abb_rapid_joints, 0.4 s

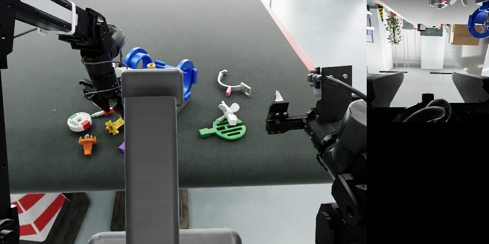R joints 1 0 1 0 -1 -2, 245 -244 207, 100 3 -3, -3 100 -4, 85. L joints -15 117 82 -46 0 18, 396 144 51, 14 -4 -99, 54 84 4, 49. Camera -163 -18 507, 75 -2 -66, -3 -100 -1
T_ROB_R: MoveAbsJ [0.8,0.4,0.8,-0.2,-0.8,-2.0], vmax, fine, tool0;
T_ROB_R: g_MoveTo 85.2;
T_ROB_L: MoveAbsJ [-14.8,117.5,81.8,-45.8,0.0,17.6], vmax, fine, tool0;
T_ROB_L: g_MoveTo 48.9;

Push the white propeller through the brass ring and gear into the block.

T_ROB_L: MoveAbsJ [-15.0,119.9,81.9,-44.3,-1.0,17.0], vmax, fine, tool0;
T_ROB_L: g_MoveTo 49.2;
